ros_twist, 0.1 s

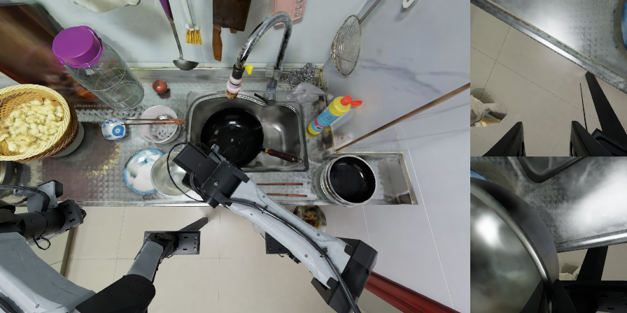R 208 119 160, 3 46 -89, -44 -79 -43, 5. L 109 450 185, 5 23 -97, 49 -85 -18, 32. Camera 151 0 704, 25 -1 -97, 0 -100 1

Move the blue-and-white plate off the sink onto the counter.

right_twist: {linear: {x: 0.058, y: 0.260, z: -0.071}, angular: {x: -0.14, y: -0.25, z: 0.29}}
right_gripper: {position: 0.000}
left_twist: {linear: {x: 0.005, y: 0.001, z: -0.001}, angular: {x: 0.00, y: 0.00, z: 0.00}}
left_gripper: {position: 0.034}
